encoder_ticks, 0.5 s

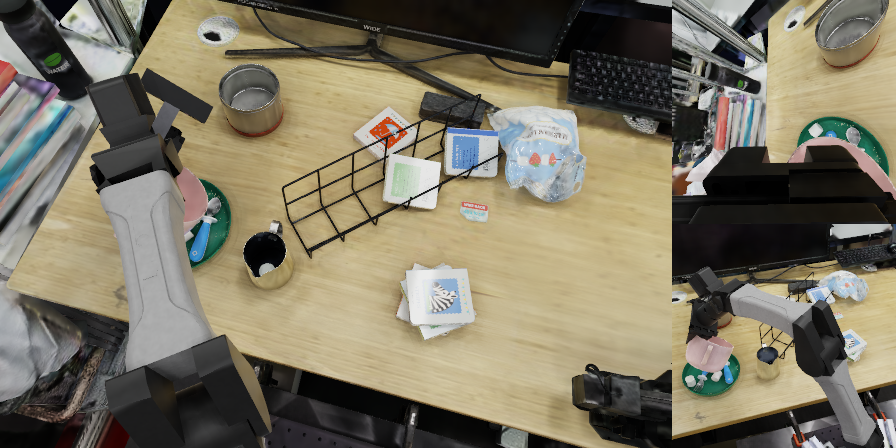R joints 37 124 116 -39 -9 48, 408 384 162, 44 54 -72, 2 -81 -59, 10. Camera 151 -7 753, 40 11 -91, 26 -97 0
2470,3453,3370,1600,1941,2597,10

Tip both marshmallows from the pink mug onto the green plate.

2419,3531,3476,1586,2088,2437,0
